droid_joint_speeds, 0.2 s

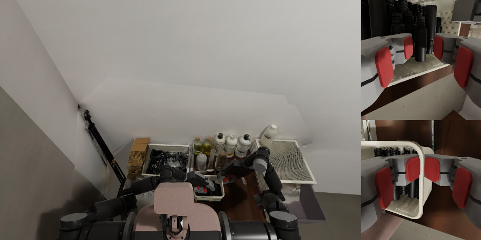R joints -55 75 -115 119 56 -120 -122, 375 -274 85, 5 37 -93, -2 -93 -37, 8. L joints -123 -122 162 -78 -24 78 -88, 318 -189 91, 6 -61 -79, 0 -80 61, 40. Camera -126 -27 1223, 69 2 -73, 0 -100 -2

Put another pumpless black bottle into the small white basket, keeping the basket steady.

[0.00, 0.00, 0.00, 0.00, 0.00, 0.00, 0.00, 0.93, -0.26, -0.03, -0.20, -0.16, -0.24, 0.32, 0.00, 0.63]
